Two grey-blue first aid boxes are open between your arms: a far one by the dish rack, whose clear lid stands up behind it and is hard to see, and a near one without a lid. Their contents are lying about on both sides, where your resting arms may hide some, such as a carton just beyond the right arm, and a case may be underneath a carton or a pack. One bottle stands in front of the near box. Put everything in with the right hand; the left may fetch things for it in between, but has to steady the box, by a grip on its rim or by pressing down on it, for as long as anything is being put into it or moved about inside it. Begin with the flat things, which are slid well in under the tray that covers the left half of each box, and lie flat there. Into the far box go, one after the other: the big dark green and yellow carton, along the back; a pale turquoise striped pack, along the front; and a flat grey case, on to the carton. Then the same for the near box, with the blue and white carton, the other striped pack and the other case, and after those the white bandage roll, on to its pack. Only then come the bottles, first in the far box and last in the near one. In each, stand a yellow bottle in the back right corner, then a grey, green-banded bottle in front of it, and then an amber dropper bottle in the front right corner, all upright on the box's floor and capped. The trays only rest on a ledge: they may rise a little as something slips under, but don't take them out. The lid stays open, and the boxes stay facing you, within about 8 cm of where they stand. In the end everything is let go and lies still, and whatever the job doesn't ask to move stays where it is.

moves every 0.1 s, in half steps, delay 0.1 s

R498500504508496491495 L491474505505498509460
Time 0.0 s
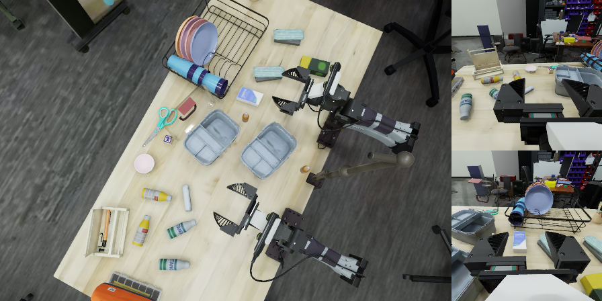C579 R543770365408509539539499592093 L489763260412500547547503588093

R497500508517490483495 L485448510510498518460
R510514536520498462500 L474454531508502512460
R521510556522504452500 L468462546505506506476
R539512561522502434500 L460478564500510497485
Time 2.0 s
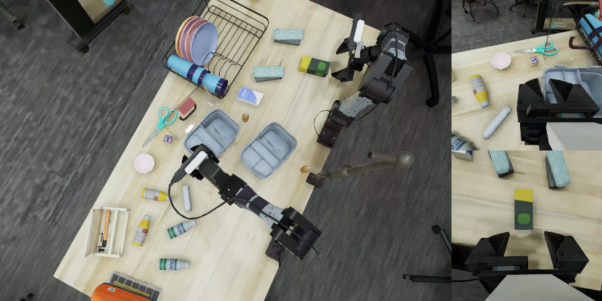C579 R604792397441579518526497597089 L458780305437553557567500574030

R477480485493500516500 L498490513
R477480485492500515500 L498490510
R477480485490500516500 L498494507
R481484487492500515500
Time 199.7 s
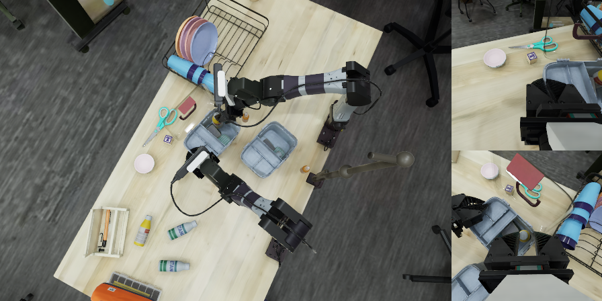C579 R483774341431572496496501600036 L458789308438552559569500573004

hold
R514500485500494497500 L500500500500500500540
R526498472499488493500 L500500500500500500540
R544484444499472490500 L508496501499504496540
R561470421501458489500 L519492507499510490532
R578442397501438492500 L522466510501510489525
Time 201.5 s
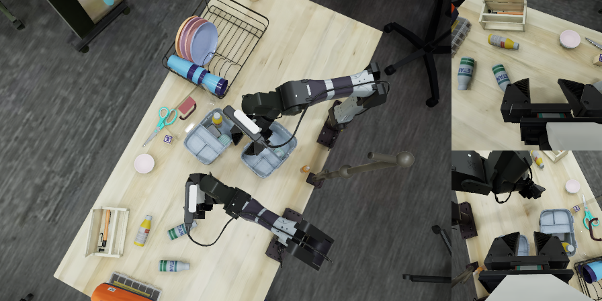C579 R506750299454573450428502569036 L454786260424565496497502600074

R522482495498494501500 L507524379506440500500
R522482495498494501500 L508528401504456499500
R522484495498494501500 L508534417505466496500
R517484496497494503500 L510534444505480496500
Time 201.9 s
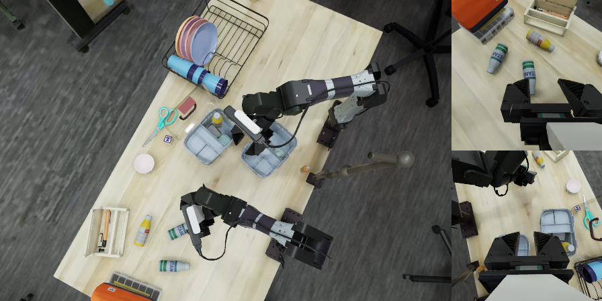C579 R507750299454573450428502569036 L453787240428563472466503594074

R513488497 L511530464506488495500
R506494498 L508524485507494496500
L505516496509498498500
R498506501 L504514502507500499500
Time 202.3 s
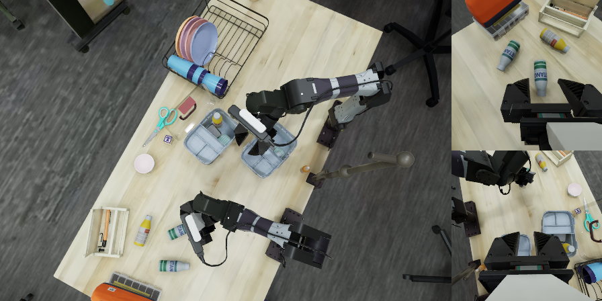C579 R509747298454572448426501567036 L454790233431564466459505591074

R497506503 L504514505507500499500
R497506503 L504514505507500499500
R497506503 L504514505509500498500
R498506501 L504512505507500499500
R498506501 L502510506506502498500
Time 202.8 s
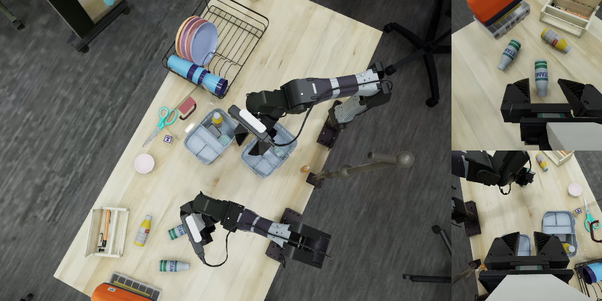C579 R509747298454572447426502567036 L454790233431564465458504591074

R498506501 L501508507506502498500
R498506501 L498504507
R498506501 L498502504
R498506501
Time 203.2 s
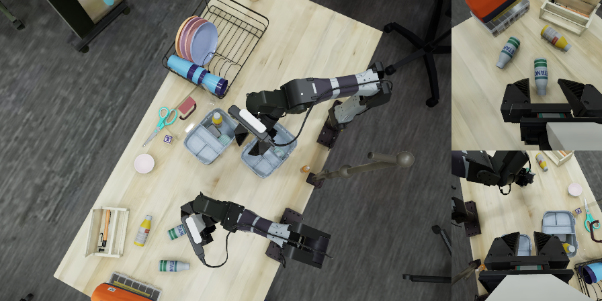C579 R509747298454572447426502567036 L455792233432565467458502591074

R498506501
R500506500
R500506500
R500506500
R500504500
R499504498
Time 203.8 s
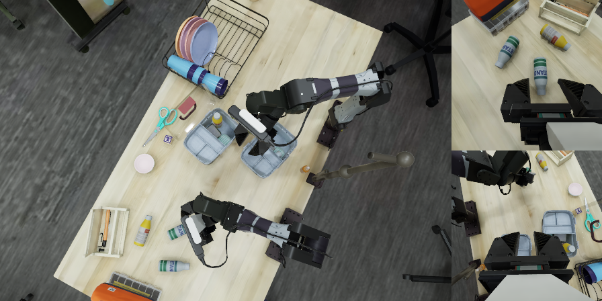C579 R509747298455572447426502567036 L455792234432566468459502591074

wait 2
L484500500500500506500
L470504502503502510500
L456522498503500513500
L448536495503500513500
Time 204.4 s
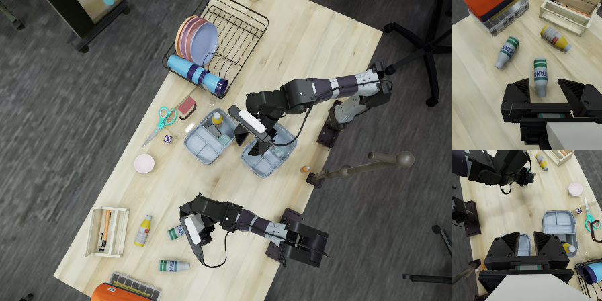C579 R509747298454572447426502567036 L453793233432565468458501591074

L459554493501500507500
L474562494
L493554495498502501500
L505548496497502497500
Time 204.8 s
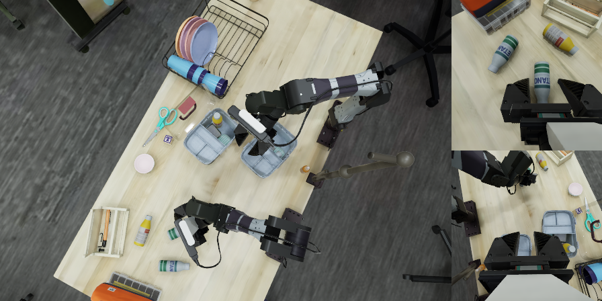C579 R509748298455572447426502567036 L448804231432565466456500590074

L504526499
L503512500
L504506499
L506506500
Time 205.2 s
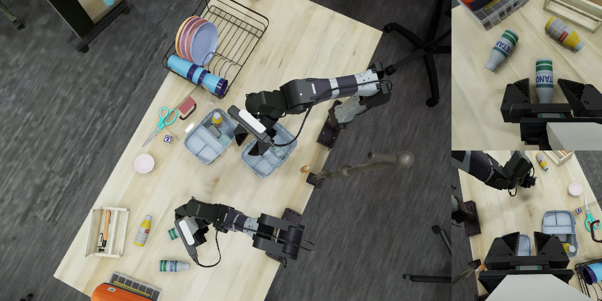C579 R509748298455572447426502567036 L448806231433565466456501590074

L507508499
L507508499
L507508499
L503504500
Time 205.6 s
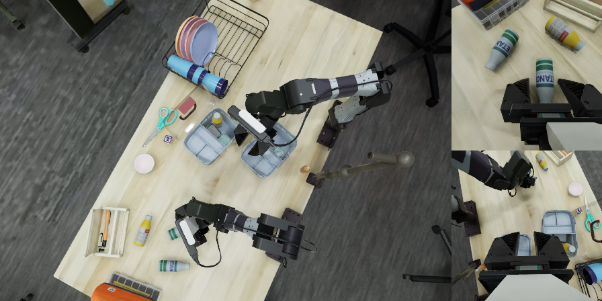C579 R509748298455572447426502567036 L448807231432565466456501590074

hold
hold
hold
hold
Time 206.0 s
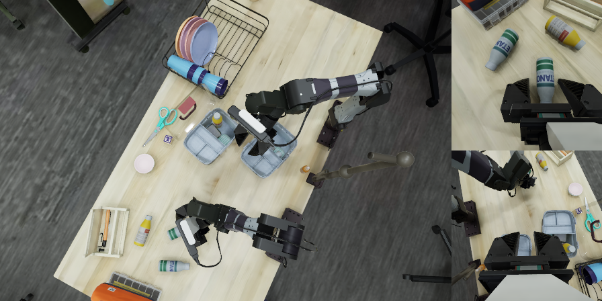C579 R509748298455572447426502567036 L448807231432565466457502590074

hold
L503502500500502500460
L503502500500502500460
L503502500500500500460
L502500499500500497461
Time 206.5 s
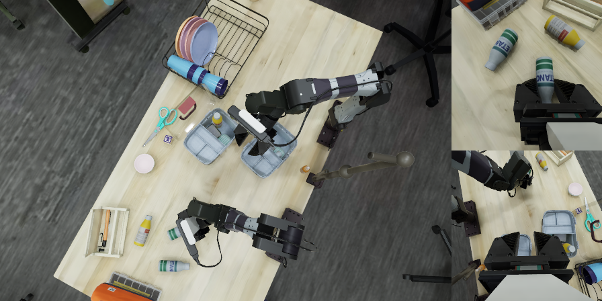C579 R509748298455572447426502567036 L448807231432565467457501590039

L502500499500500497462
L502500499500500497462
L518502503504500489490
L535502507507502478490
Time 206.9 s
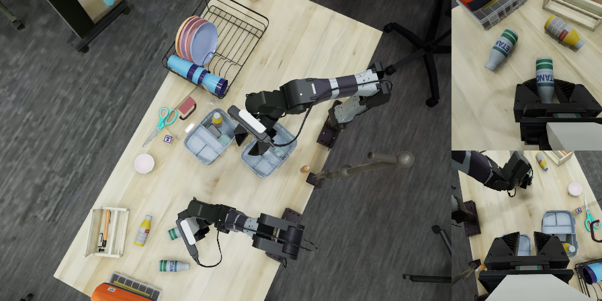C579 R509748298454572448426502567036 L448807231432565467457501590039

L571494531528502462490
L599486555548502451490
L627470584568496441490
L642456605581490438490
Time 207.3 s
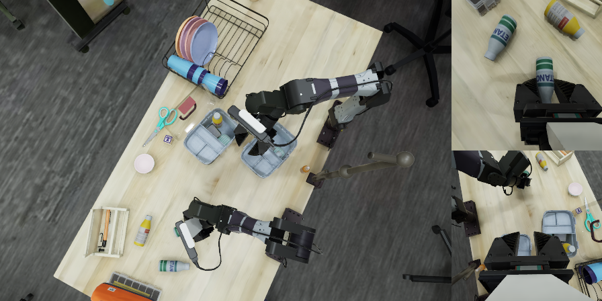C579 R509748298454572448426502567036 L459805236445581480458494591039

L648444621587480433490
L652436631589474429490
L650440635584468420490
L648442639580464415490
